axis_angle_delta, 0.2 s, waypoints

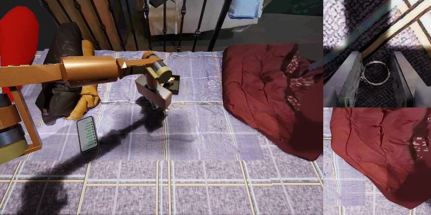R 428 -460 327, 28 0 -96, 2 -100 1, 84. L 467 33 22, -3 -2 -100, -61 -79 3, 18. Camera 170 2 586, 45 0 -89, 0 -100 0

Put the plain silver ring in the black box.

right position: 0.2 -0.2 0.2
left position: -0.1 0.0 0.0; rotation: 0.38 -0.10 0.92 0.4; gripper: 1.8
